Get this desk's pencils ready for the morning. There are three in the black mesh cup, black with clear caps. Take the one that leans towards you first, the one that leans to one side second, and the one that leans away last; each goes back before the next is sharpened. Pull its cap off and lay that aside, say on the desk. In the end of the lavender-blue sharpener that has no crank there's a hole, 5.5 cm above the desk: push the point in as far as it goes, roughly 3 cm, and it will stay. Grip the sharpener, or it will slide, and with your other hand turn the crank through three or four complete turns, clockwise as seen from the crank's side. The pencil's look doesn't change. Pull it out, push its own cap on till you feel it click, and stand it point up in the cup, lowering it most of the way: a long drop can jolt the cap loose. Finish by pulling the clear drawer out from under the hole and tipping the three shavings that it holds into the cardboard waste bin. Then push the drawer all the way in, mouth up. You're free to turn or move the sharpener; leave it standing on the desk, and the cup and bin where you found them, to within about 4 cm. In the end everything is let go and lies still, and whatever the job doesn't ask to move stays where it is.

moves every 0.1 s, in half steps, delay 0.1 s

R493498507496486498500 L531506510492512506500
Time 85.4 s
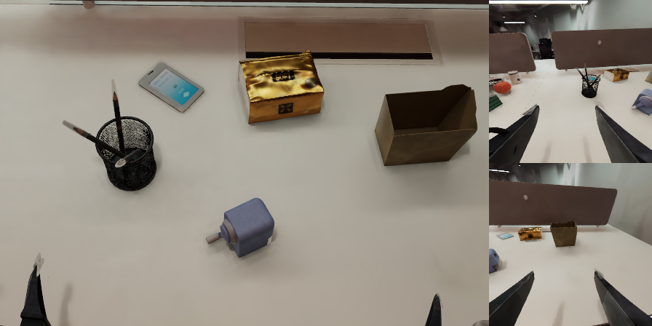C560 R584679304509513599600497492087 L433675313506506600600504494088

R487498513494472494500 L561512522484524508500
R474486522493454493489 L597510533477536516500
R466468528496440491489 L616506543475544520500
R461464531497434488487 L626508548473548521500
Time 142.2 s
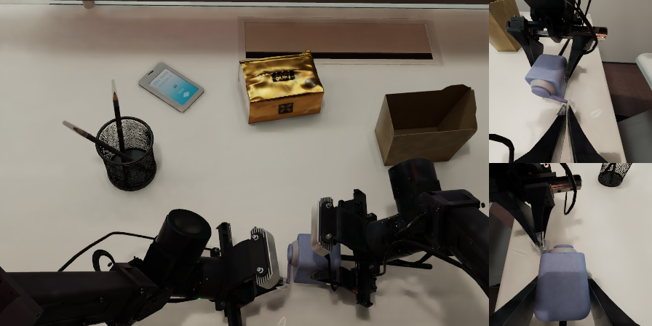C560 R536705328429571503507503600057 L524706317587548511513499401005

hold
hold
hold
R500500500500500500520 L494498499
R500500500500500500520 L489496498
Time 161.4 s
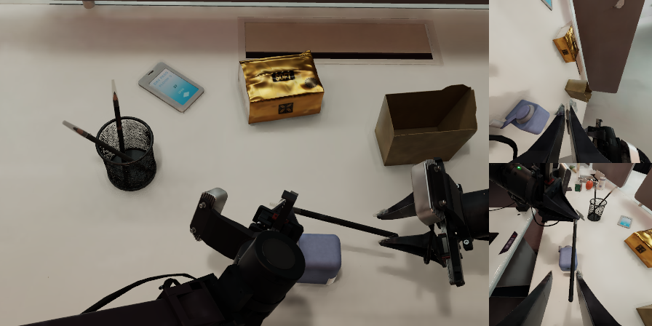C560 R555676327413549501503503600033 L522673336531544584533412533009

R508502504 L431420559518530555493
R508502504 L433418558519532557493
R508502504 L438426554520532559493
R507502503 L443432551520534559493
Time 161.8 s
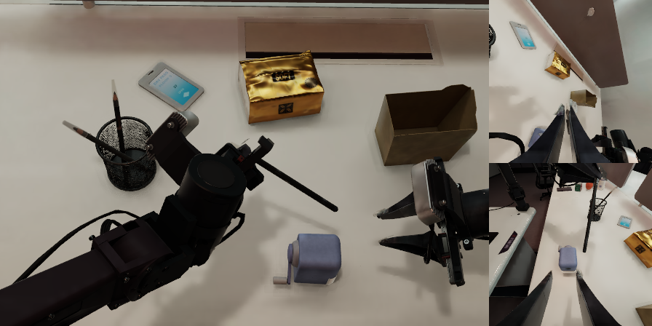C560 R555676327413550501503503600033 L507658349530544585564425516009

R504502502 L450440544520534559493
L453444541520534559493
L457454536520532559493
L460462534521532556493
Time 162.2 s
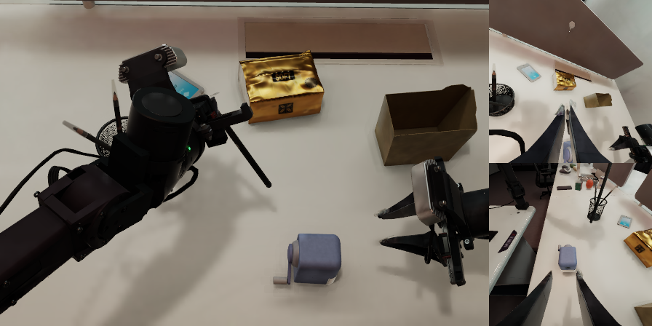C560 R555676327414550501503502600033 L497646358530544584587452494009

L464480529519532557493
L466486528519532557493
L467494522520532559493
L466502521522532558493
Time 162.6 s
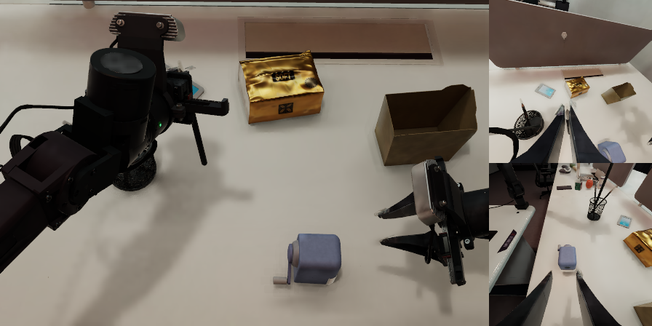C560 R555676328414550502503502600033 L488642364530545584595486473009

L465512516521532556493
L464516515522532555493
L481504508516522535493
L497490502510512515493
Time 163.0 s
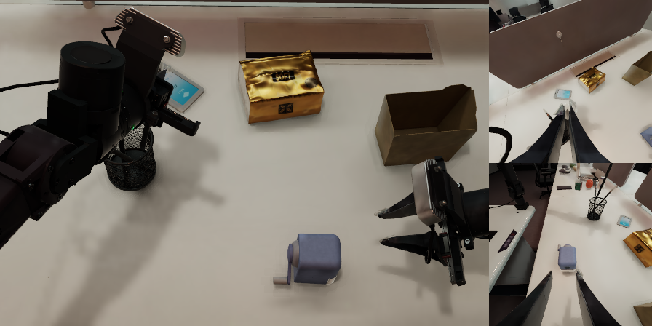C560 R555676328414550502503502600033 L480646368529547584588522457009

L506486498506506501493
L506486498503504498493
L506488498502504496493
L504488499502504496493
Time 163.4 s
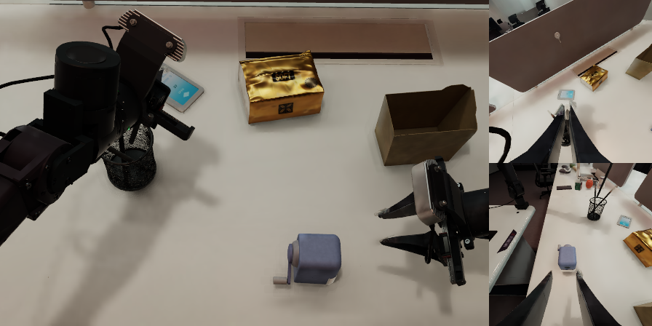C560 R555676328414550502503502600033 L480646368530546584585527455009

L504488499
L504488499
L504488499
L504488499
L504488499
L504488499
L504490499
L504490499
L504490499
L504490499
L504490499
L504490499
L503490498
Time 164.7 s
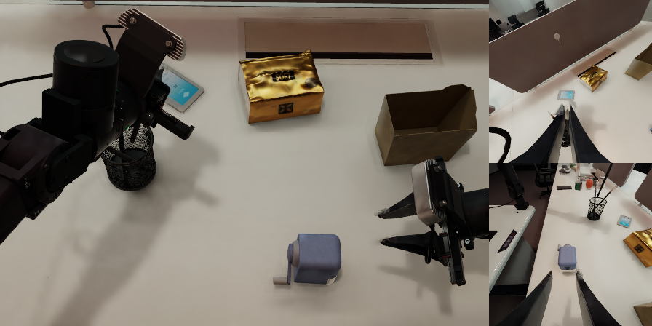C560 R555676328414550502503502600033 L480646368530546583585526454009

L503492498
L503492498
L502492499
L502492499
L502492499
L502492499
L502492499
L502494499
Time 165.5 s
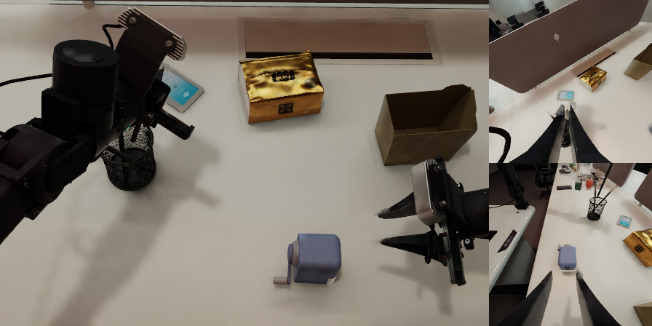C560 R555676328414550502503502600033 L480645368531546583585526454009

L503494501
L501496502
hold
hold
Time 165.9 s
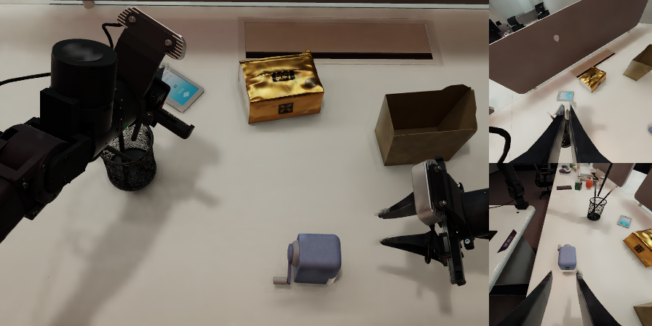C560 R555676328414550502503502600033 L481645368532545583585526454009

hold
L498512501511502498493
L495524503519504497493
L487550506519504497493
L484564508515504497493
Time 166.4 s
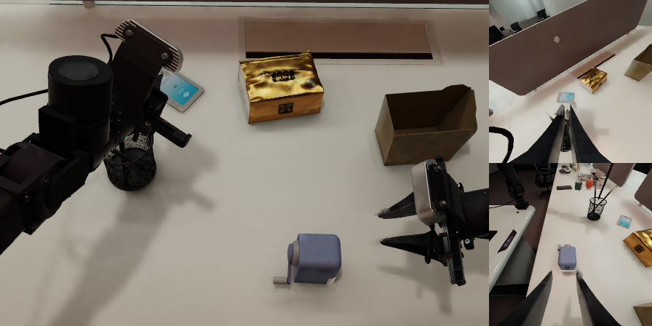C560 R555676328414550502503502600033 L480649368533540585585527454009

L480572509509502499493
L481574508
L488572511503500501493
L495572511499500506493
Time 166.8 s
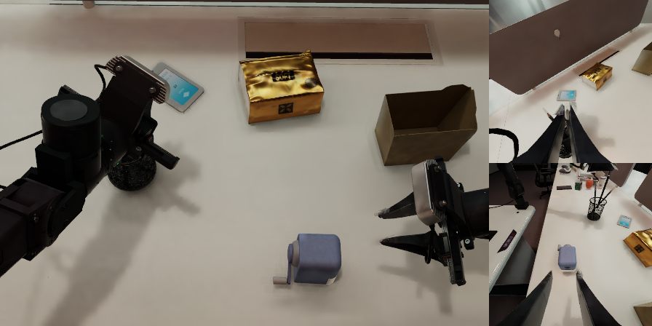C560 R555676328414550502503502600033 L475663369534536587585529455009

L506552508500500510493
L510538508499500513493
L514532507497498514493
L513532508497498514493
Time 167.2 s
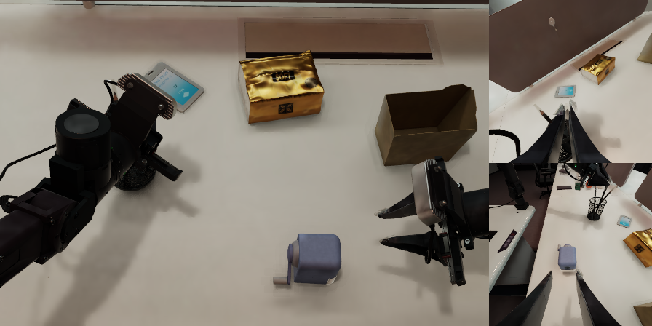C560 R555676328414550502503502600033 L476672370532538587583533454009

L508522504498498511493
L501514502497498507493
L500506500
L499508498
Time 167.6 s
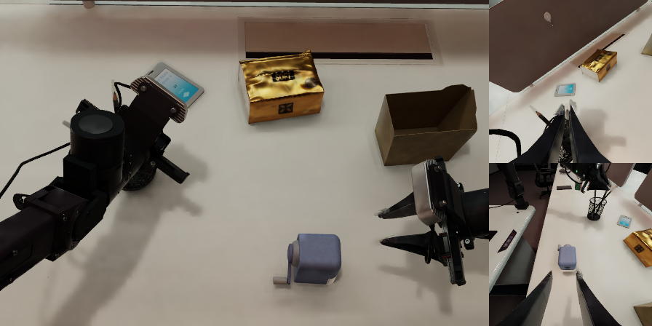C560 R555676328414550502503502600033 L478674371530540586581537455009

L499510498498498501527
L499508498498498501527
L500508500498500501520
L500508500
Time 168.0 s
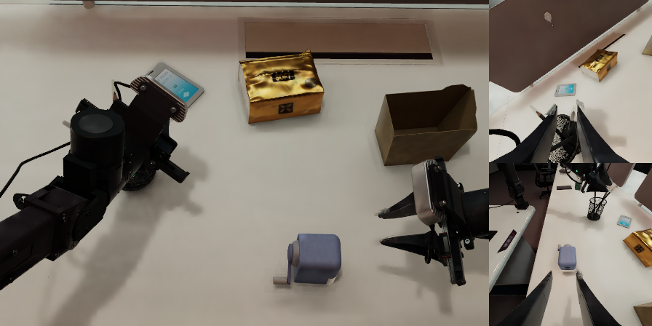C560 R555676328414550502503502600033 L477674371530540587581537455032

L499508498
L501508497
L502508499
L502508499
L501508497
L494500480
L488492465
L471486447495492489500
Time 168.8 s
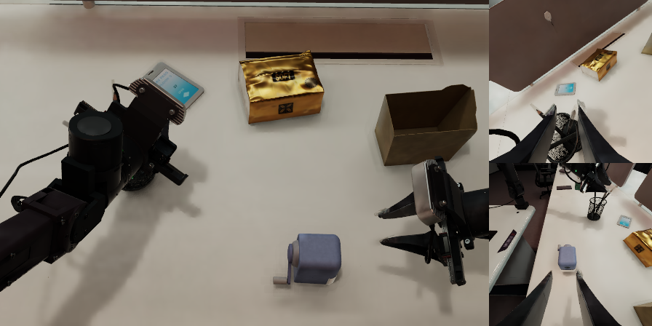C560 R555676328414550502503502600033 L477674369530540586581537455034

L457486437490484478500
L446498452483472461500
L439508471481464450500
L439516481478460445500
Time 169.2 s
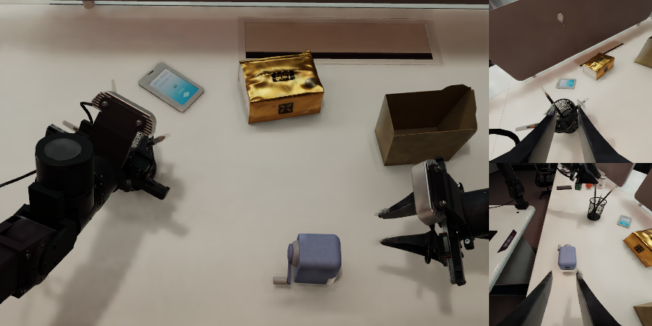C560 R555676328414550502503502600033 L469669360527539588590521463034

L440516483478460442500
L443514483478462442500
L442516481478462442500
L445518479478462442500
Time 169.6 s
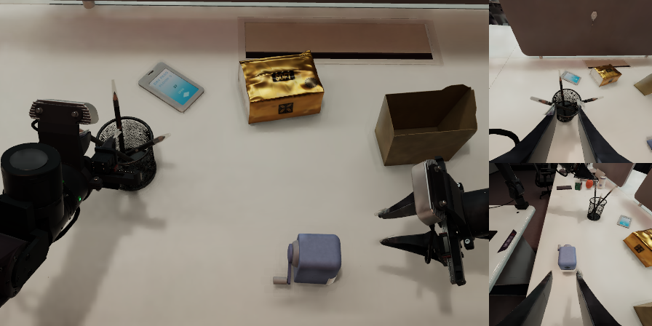C560 R555676328414550502503502600033 L458670357519541589598485486034

L446518481478464442500
L446518481478464442500
L445518479478464442500
L468518485484476462500
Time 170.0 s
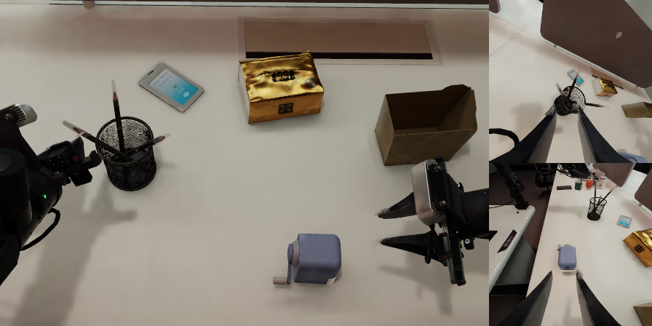C560 R555676328414550502503502600033 L447671354513545588587452512034

L489516491490490482500
L501514494494498494500
L499512496
L499512496
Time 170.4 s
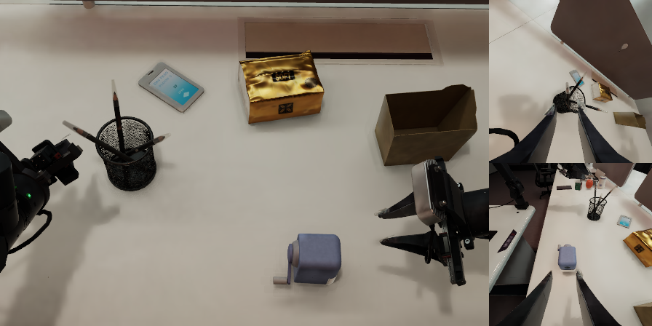C560 R555676328414550502503502600033 L445672353513547587579442520034

L501510497
L501510497
L499510496
L501510497
L501510497
L501510497
L501510497
L501510497
L501508497
L499506498
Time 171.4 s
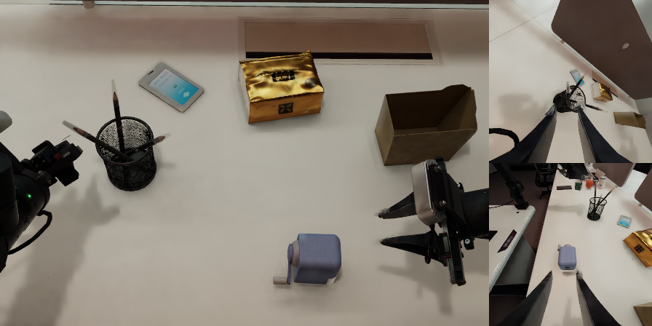C560 R555676328414550502503502600033 L445672353513548587579442520034

L499506498
L499506498
L499504498
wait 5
L500508514
L500512532499498503500
L500514550
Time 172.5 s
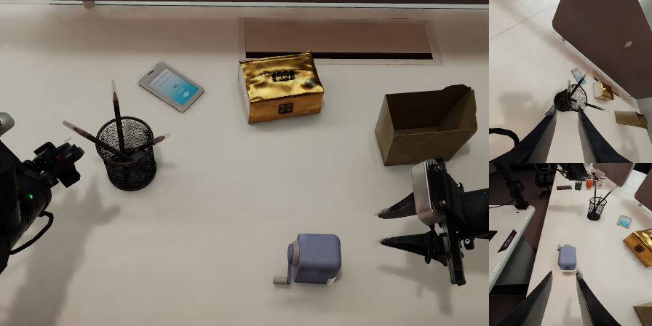C560 R555676328414550502503502600033 L445674354512550586579443522034

L499508563503498505500
L500508558
L501510548
L501510540
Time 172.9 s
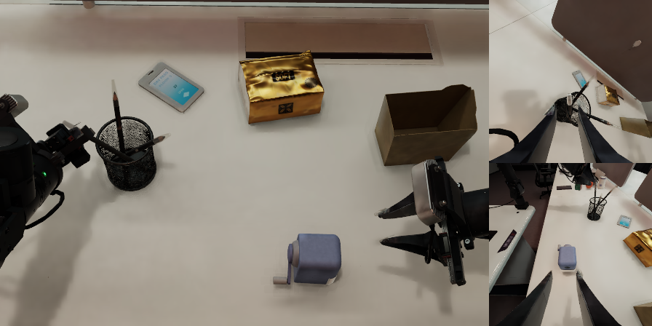C560 R555676328414550502503502600033 L446678363511551585580444523034

L501510540
L499502527
L497494514
L496490508506500501467
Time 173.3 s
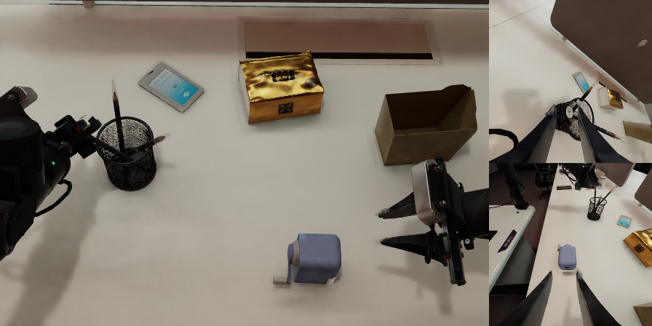C560 R555676328414550502503502600033 L446681368511551585580444523034

L497490507504500502467
L499492506503500501480
L498496504501500502492
L498496504501500502492
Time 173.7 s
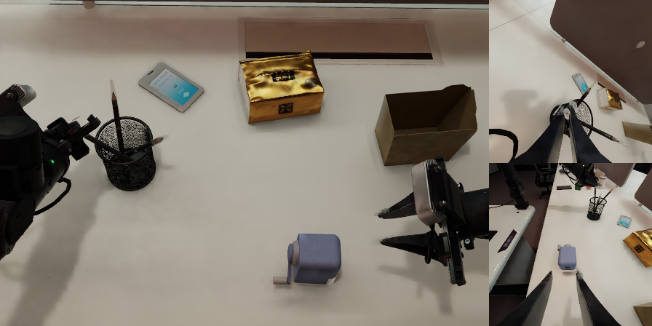C560 R555676328414550502503502600033 L446681369511550586580444522009

L498496504501500502492
L498496504
L499496503
L496480501
L493464497502500506492
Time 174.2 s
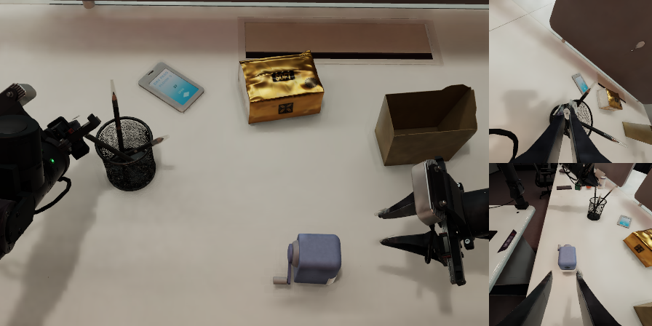C560 R555676328414550502503502600033 L446680369511550586580444522009

L488442493501500509492
L486426493502500511492
L484424491501498512492
L484428491499498513492
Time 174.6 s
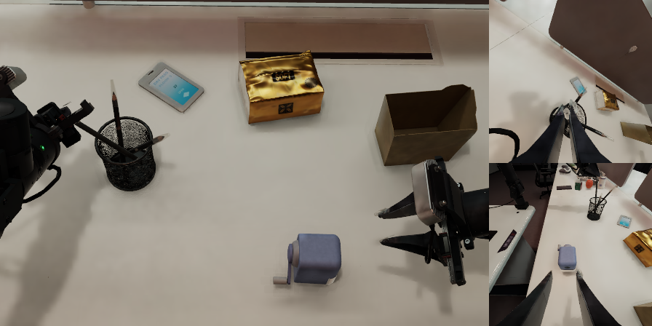C560 R555676328414550502503502600033 L444670369509550586583448522009

L483430490497500514492
L485430488497500514492
L507438481497500507492
L531450474496498498492
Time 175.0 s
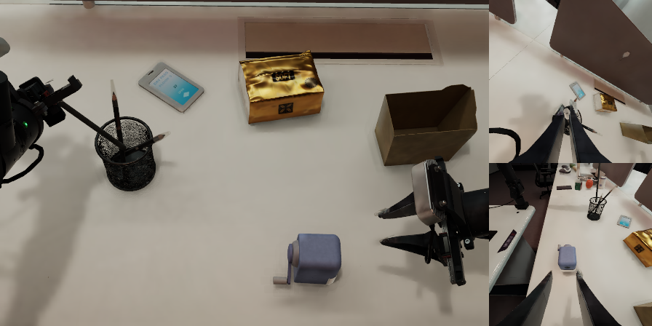C560 R555676328414550502503502600033 L442656368505550586586454522009

L577482460494498480492
L607506452492496467492
L621524447490494461492
L620528448491492458492
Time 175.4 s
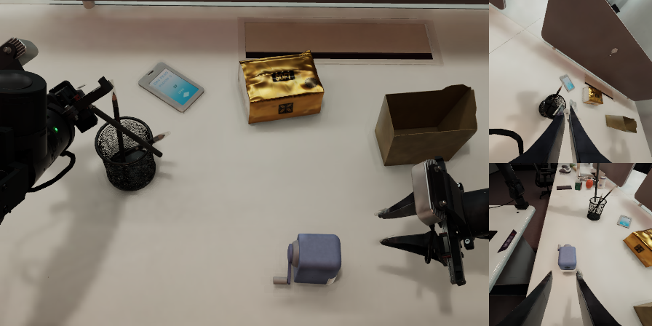C560 R555676328414550502503502600033 L458653361511553584581446523009

L615530452492490460492
L616528453495490460492
L615534456495490460492
L616542458495492460492
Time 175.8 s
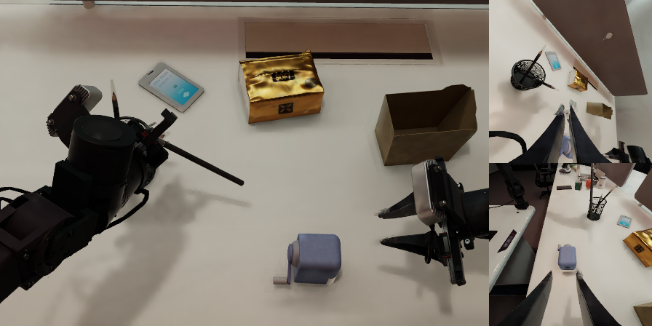C560 R555676328414550502503502600033 L481659350521554582565430529009

L615544459496492462492
L615542459496490462492
L615544459494490463492
L613546460495492465492
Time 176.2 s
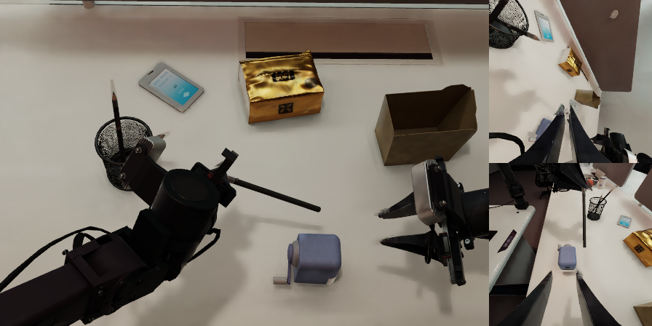C560 R555676328414550502503502600033 L504668342530552580548419534009

L613548460495492465492
L613548460495492465492
L614548462495492465492
L614544464495492465492
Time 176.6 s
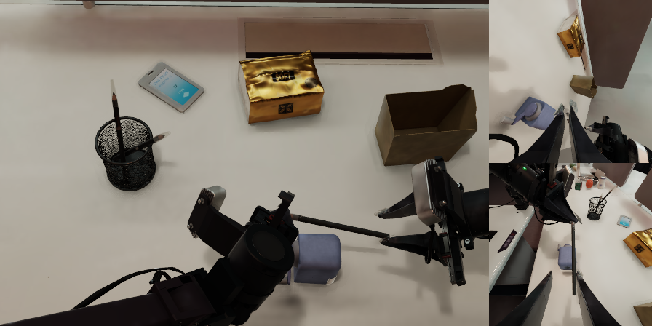C560 R555676328414550502503502600033 L526680333538549579532413539009

L568522479499492477492
L524502493501494487492
L498486508503494493492
L497490507
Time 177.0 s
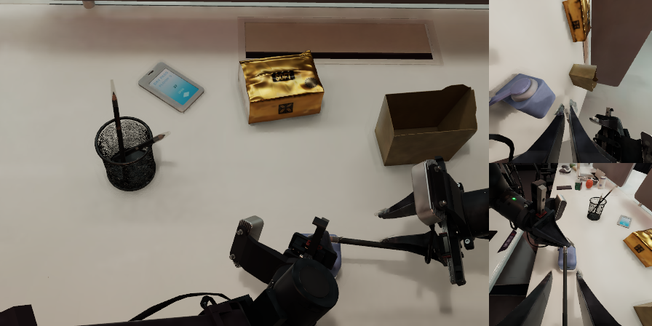C560 R555676328414550502503502600033 L538685329541545579521411540009

L498494504
L498494501
L498494501
L498496501
L498494501
L499494503
L498494501
L498494501
L498494501
L498496501
R497514499499500503500 L498496501
R494526502501498504500 L498494501
R489542502500496507500 L498496501
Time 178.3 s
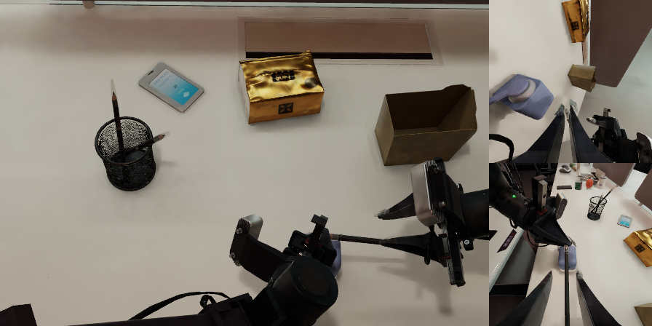C560 R555677327414550501503502600033 L538684329541545579520411540009

R485548503501494509500 L498496501
R478540503502496506500 L498496501
R473530503503498505500 L498496501
R471518503 L498496501
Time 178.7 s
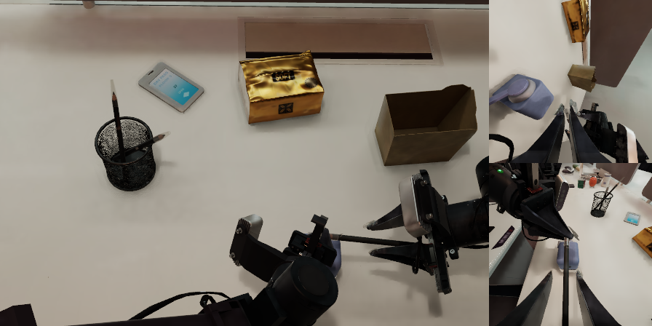C560 R553686327412548498500503600033 L538684329541545579520411540009

R471512503 L498496501
R481502503
R491494504
R497492502499502503467
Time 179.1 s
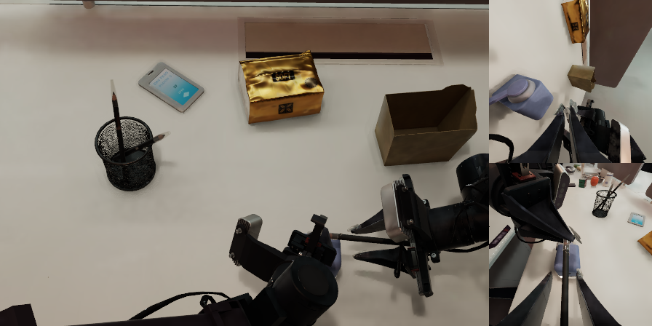C560 R548689327412548498499502600033 L538684330541545580519411540009

R498492501499500503467
R497494499499500503480
R497496499499500503494
R497496499499500503494
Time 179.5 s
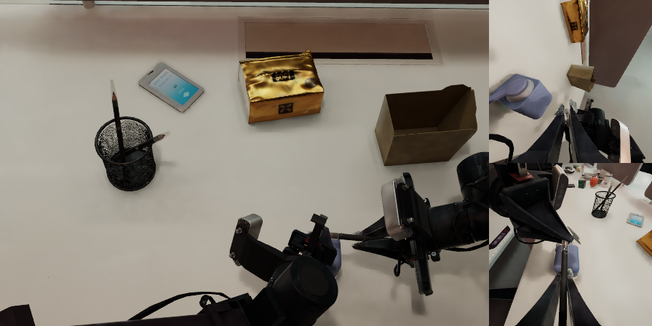C560 R548689328412548498499502600007 L538684329541544580519410540009

R497496499499500503494
R497498499
hold
R509498499 L496502501
R519502499 L491500501
R523502499 L487500502
R521502498 L488500501
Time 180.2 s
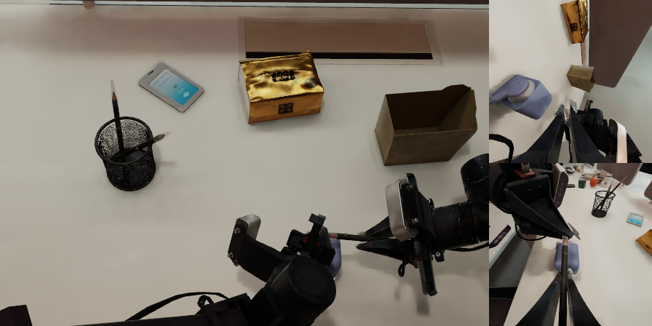C560 R551689328412547498499502600007 L537683330541544580519410540009

R515500497 L493500500
R515502497 L493500500
R515502497 L493500500
R515502497 L494502499
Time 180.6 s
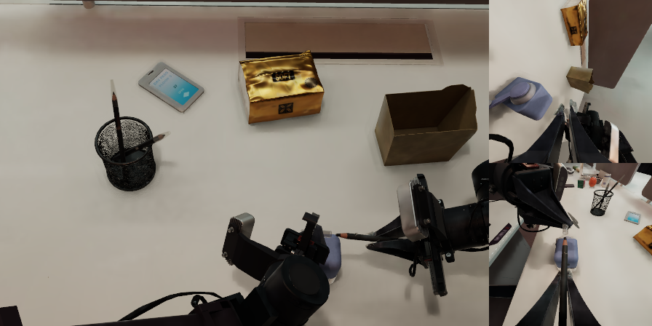C560 R554689328412547499500502600007 L535683330540544580518410540009

R512502497 L496502498
R508502497
R502502496
R501504497 L503500498
